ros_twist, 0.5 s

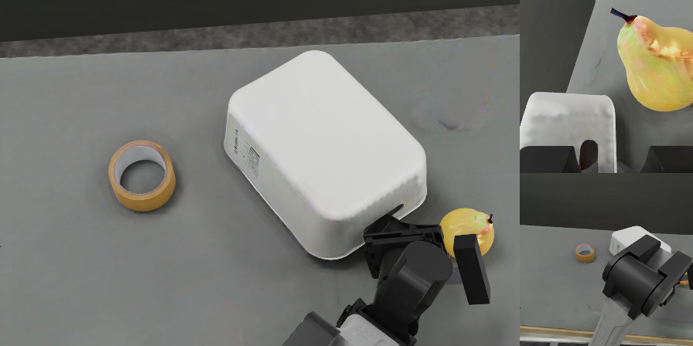R 262 -395 38, 63 -66 -42, -60 -7 -80, 17. Camera -12 -54 968, 41 -22 -89, -48 -88 0

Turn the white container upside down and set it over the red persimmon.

twist: {linear: {x: -0.001, y: 0.000, z: 0.000}, angular: {x: 0.00, y: 0.00, z: 0.00}}
gripper: {position: 0.000}
